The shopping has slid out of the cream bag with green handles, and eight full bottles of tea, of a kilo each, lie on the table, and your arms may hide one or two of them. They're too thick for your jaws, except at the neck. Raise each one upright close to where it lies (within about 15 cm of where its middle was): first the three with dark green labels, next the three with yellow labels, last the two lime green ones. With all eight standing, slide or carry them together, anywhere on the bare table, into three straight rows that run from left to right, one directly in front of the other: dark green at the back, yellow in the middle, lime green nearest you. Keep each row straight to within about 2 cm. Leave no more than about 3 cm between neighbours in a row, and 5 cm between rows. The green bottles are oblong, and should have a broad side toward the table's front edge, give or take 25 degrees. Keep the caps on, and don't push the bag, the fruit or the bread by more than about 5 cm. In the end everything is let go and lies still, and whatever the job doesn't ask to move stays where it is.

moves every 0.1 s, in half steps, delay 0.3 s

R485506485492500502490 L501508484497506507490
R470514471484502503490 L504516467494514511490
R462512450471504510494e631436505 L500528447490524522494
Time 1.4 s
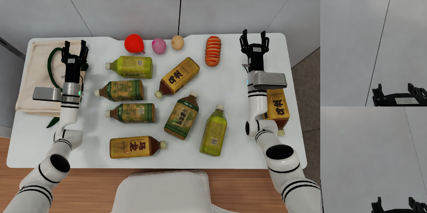C575 R575662356502489599598518500064e569629243 L419657347508478597596475487063e426632237

R457514437460506512500e616436498 L503540434484530532500
R443522430446506517500e595434497 L498542429483536540500e444500452
R437524427438504518500e569438507 L494542430484540544500
R437526429436504519500 L491534434482542542500
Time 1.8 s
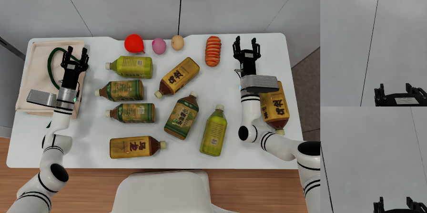C575 R568667350503502600598519496055e583622245 L422660340524484596595485474054e423634231

R443524438440504518500 L494530438482544544500e430462497
R446522443444506515500 L496530438483544546500
R442520444444506515500 L495528442482544544500
R438520443444504515500 L497526442484546544500
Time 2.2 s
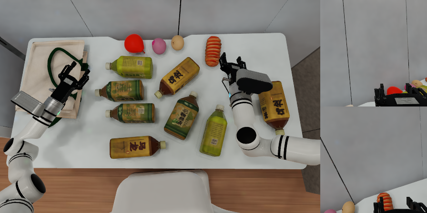C575 R554674334504549587595526481055e594609249 L423669324556510582582509443054e408629227

R440520443443504513500 L499526443484546544500
R437524441445504513500 L499524445484546544500
R433524440447504512500 L501528441482546544500
R433530442455504511500 L500530439484544542500
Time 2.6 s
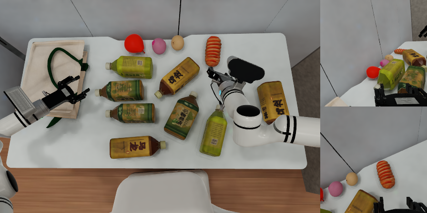C575 R544679323502577564591525468055e591600257 L423675313570536561558521421054e399622229

R432534446463504511500 L502534436485544540500
R450538463477502507500 L506538436485538536500
R467536480491500504500 L509538441488532531500
R484522491 L514538456493520518500
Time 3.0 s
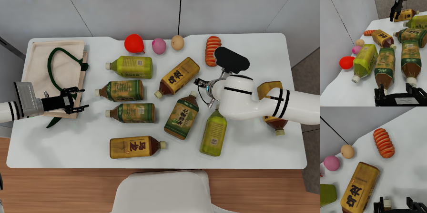C575 R530686310496595531588518456055e583595264 L424683298569567528518522404054e395616232

R493508495 L517536472495508507500
L512522487
L505508495
hold
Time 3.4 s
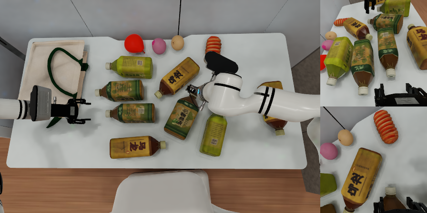C575 R526690307494596527588518456055e579597265 L426689290562577514500518402054e395617231

hold
hold
hold
R502518508493500504500
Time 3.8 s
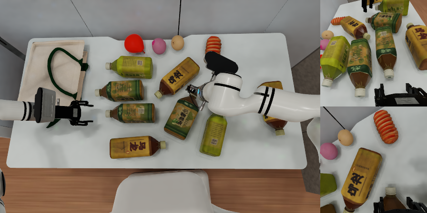C575 R526690307494596527588518455055e579598265 L427690289562578514500517402054e396618231

R503534516487498505500
R503540514482500510500
R496540509478498513500
R496546509480500510500
R491552508484500509500
R484548503491500506490
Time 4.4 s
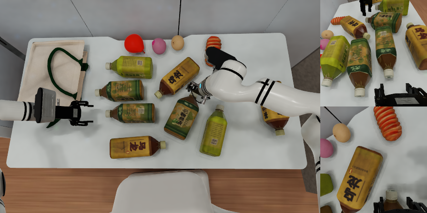C575 R527696310489598517588517456055e577600265 L427690289562578514500517402054e396618231

R486544501496502503490
R485524499500500502460
R489506498500500502460
R496500499500498500466
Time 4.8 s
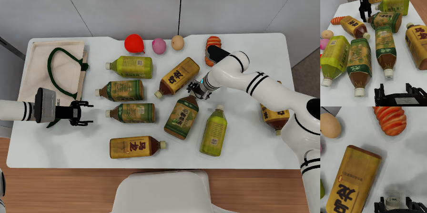C575 R527706312485599508588517455049e570604264 L427690289562578514500517402054e396618231

R500500498500500500472
R500500498500500500472
R500500498498498500472
hold
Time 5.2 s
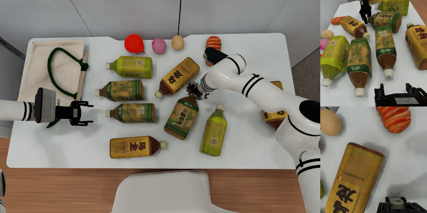C575 R526708312485598509587518455030e568606264 L427690289562578514500517401054e396618231

R497478495
R494454489500496500490
R491424484502490498490
R490406482502488498490
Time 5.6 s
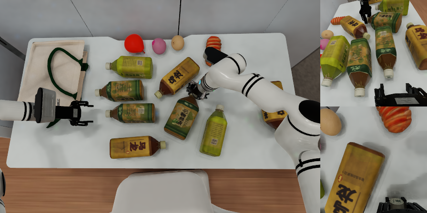C575 R526707311485599508587517455030e569604265 L427690289562578514500517401054e396618231

R485396476501486496490
R484394473501488494490
R479402465500486492490
R474410460500486490490
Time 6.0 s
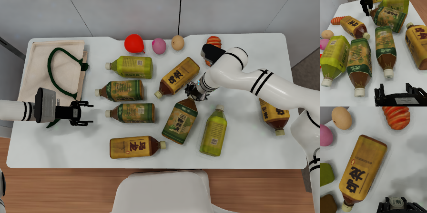C575 R523691305486599505591515461030e573597266 L427690289562578514500517401054e396618231

R475430464498490492490
R476446472499492494490
R484460479499496496490
R484466481499496496490
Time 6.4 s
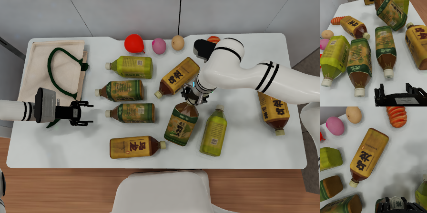C575 R519675296492600503594508468030e573588269 L427690289562578514500517401054e396618230

R489468474499496496490
R493466463499496494490
R502472451499496494490
R510480445497496496490
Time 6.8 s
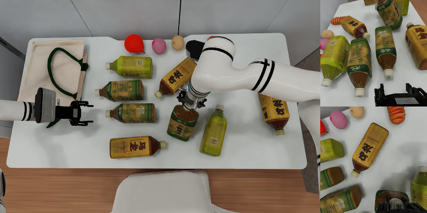C575 R517669291496600501595504469030e570584270 L427690289562578514500517401054e396618230

R506488450
R500492459
R496494480
R495494497
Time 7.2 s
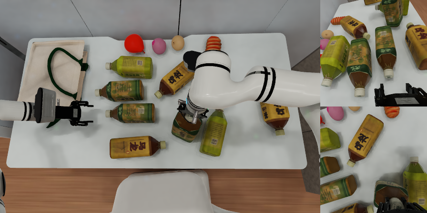C575 R518666281500600500595500470030e570582271 L427690289562578514500517401054e396618230

R497496507
R497496505
R497494505
R495494505
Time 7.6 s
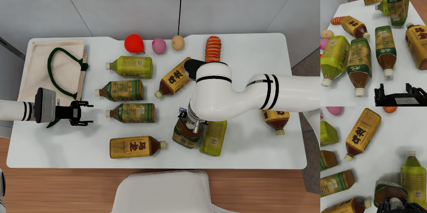C575 R518666276500600499596499471030e571582270 L427690289562578514500517401054e396618230

R496496503
hold
hold
hold
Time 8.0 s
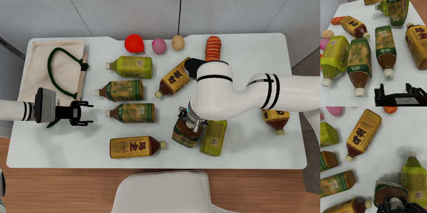C575 R518665277500600500596500471030e571582270 L427690289562578514500517401054e396618230

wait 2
R501502506506500499490
R504502509511500496490
R504504509519500494490
R501506504523498493490
R498506500519496494490
R498506500515496495490
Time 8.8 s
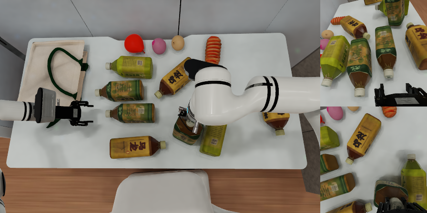C575 R519665278502600507595500469030e569582271 L427690289562578514500517401054e396618230

R498510502509498496490
R500512502
R500510502
R501508504
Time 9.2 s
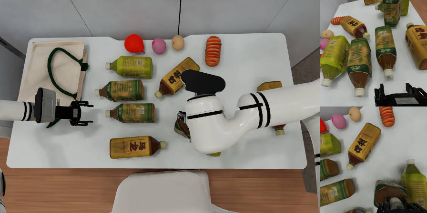C575 R519666278505598517595500470030e566582271 L427690289562578514500517401054e396618230

R501506504500500500525
R500504502500500500525
R500502502500502500521
R502504500500502500505
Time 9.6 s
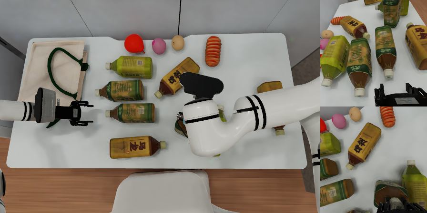C575 R519668278506598518596500471031e565582271 L427690289562578514500517401054e396618230

R502504498
R502504498
hold
hold
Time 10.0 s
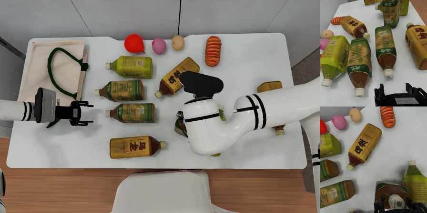C575 R518668279506598518596500470053e565583271 L427690289562578514500517401054e396618230

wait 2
L521518504
L540534508
L555548510
L558550513
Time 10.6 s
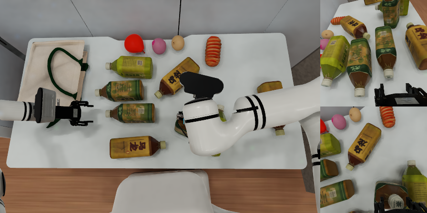C575 R519668278506598518596500470053e565583271 L428691289561578514500517402054e397618231

L553546512500500500490
L545542510502500500490
L524524506502500500460
L510506500500502500460
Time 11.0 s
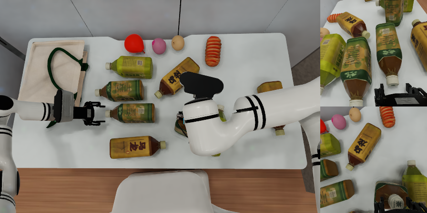C575 R519668278506598518596500470053e565583271 L437700291561578514500517401053e402623232

L500498502500502500467
L500498502500500500471
L500498502500500500471
L500498502500500500471
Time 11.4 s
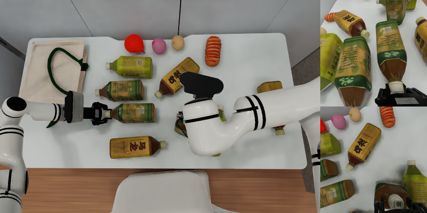C575 R518668278506598518596500470053e565583271 L441705292561578514500518402030e405625232

hold
R498478500 L506478501501502504490
R496454501 L513456502499504506490
R483440520503508505500 L518428500500508512490
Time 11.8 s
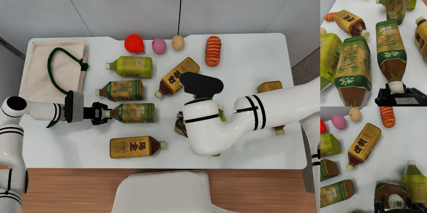C575 R518668278506598518596500470053e565582271 L441705292561578514500517402030e404625232

R472440534503518514500 L520410500500508518490
R463446548503532524500 L522402500500510522490
R460454555504540530500 L521402502499512525490
R456464558502544532500 L522410506497512525490
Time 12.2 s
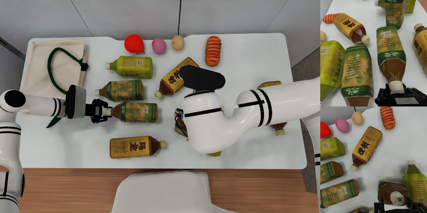C575 R514658281501598518593505465053e566579271 L445692292554583511496515401030e403623233

R457468560503544534500 L518418509497512525490
R456476558503536528500 L514440509498510519490
R458484555502530522500 L510456510500506512490
R463500540501518514500 L507470507500502508490
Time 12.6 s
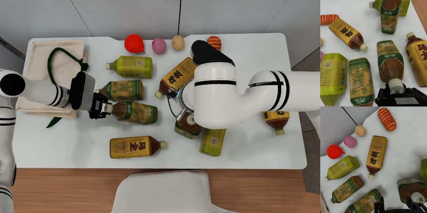C575 R505650292484596522575526439053e568577271 L448675291539592503488509401030e401616240

R472514526501506506500 L507476505498502509490
R486514511 L509476502498502509490
R495504503 L506474499498504511490
L506478489498504513490
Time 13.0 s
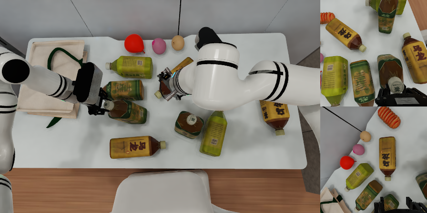C575 R498650301478594526562534429053e568579271 L449669291531595500485505401030e404611248

L508482476498502513490
L506488466498502509490e486482501
L502494461e474484491
L498494480
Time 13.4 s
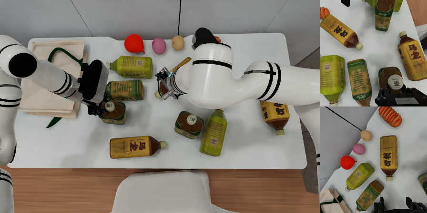C575 R497651301478594526562534429053e567580271 L449666288522598497484501401029e405608251

L499498496
L503496504
L503496504
L503496504
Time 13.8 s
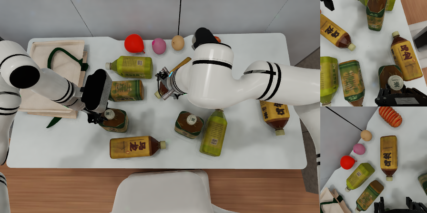C575 R497651301478594526562534429053e567580271 L449665283520598496482499402029e403606250

L503498504
L503498504
L502498502
hold
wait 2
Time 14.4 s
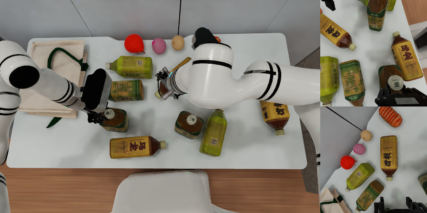C575 R497650301478594526562534429053e567580271 L449665283521598496483500402029e402606249

hold
L491504504499500494490
L479508506497500486490
L482512502497498484490
L491514496495498487490
L501514496496498491490
L502514498e493498493
L502512498e493496495
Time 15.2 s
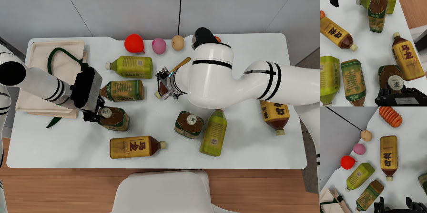C575 R497650301478594526562534429053e567580271 L447667284530595495482500402029e399607246

L500506498
L500504500500500500526
L502504498500502500526
L500504498500502500521
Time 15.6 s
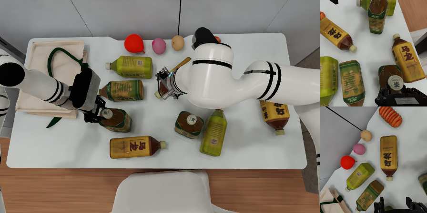C575 R497650301478594526562534429053e567580271 L447668284531595495483500401029e398607245

L497504496498500502505
L497504496
L497504496
L498504498
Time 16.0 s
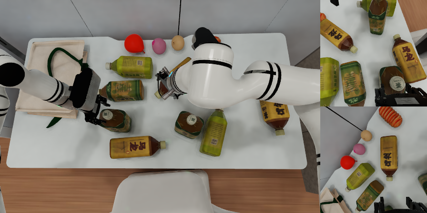C575 R497650301478594526562534429053e567580271 L447668284532595495483501401053e398607245

hold
hold
hold
hold
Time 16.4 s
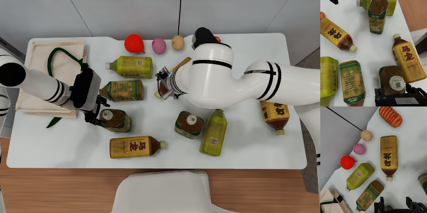C575 R497650301478594526562534429053e567580271 L447669284531595495483500401053e398607246

L493478504
L485456509
L465460541506496501500
L446478566509490504500
L432504587514480507500
L428520600520476510500
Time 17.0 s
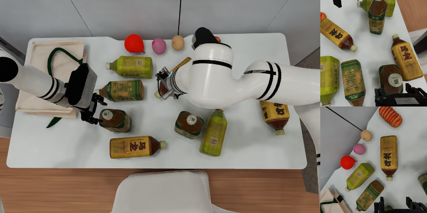C575 R497650301478594526562534429053e567580271 L445664285531595495483500401053e398605247

L432550591521476512500
L440572577518478511500
L462596546509486506500
L478608525504494501500
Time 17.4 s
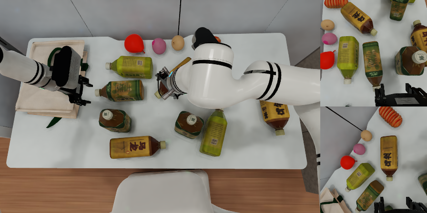C575 R497650301478594526562534429053e567580271 L430668306523597512498513401053e397603247

L495588507
L500564500
L502532502
L500512500
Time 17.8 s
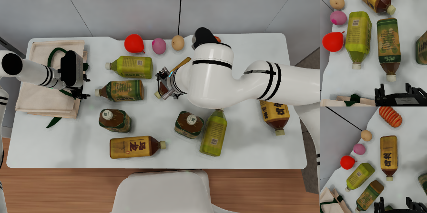C575 R497650301478594526562534429053e567580271 L424684312520596518503517402053e400608246

hold
hold
hold
L505520503
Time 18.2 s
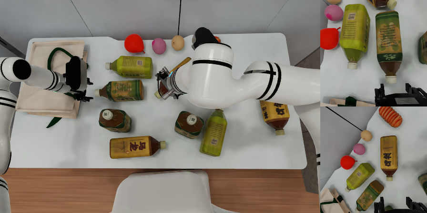C575 R497650301478594526562534429053e567580271 L424691312520596517504517402053e402611246

L509538506
L516552507500498500500
L520554510
L518548509500500500491
L516540507500500500491
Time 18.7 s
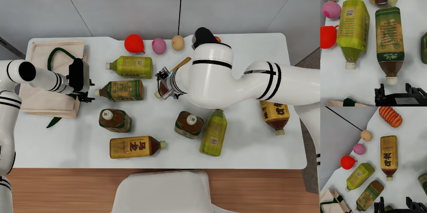C575 R497650301478594526562534429053e567580271 L425696313520596518504517402053e403612246

L511520506500500500460
L507504503500500500460
L503498504500500500467
L500498502500500500471
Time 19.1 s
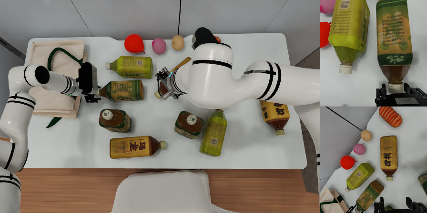C575 R497650301478594526562534429053e567580271 L427705314520596518505517402040e408615248

L500498502502500500471
L500498502502500500471
hold
hold
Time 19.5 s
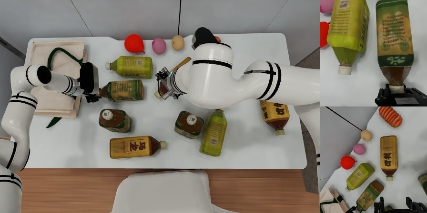C575 R497650301478594526562534429053e567580271 L427705315519596518505517402030e409615248

R496522503 L506478501500502502490
R493544505 L511456502498504502490
R491578508 L515426503499508506490
R486600511 L517406505500510510490
